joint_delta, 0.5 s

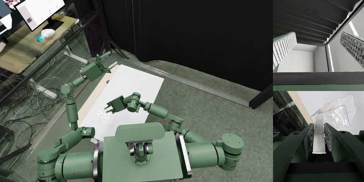R joints 150 -123 33 50 45 -63 -63, 429 220 174, 13 67 -73, -73 -44 -53, 21. L joints -124 -100 91 -98 -75 61 -56, 625 116 531, 43 -86 27, 13 36 92, 84. Camera -113 14 1265, 54 -3 -84, -8 -100 -2

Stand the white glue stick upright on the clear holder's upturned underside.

R469496517505475521647489 L500500500500500500500501
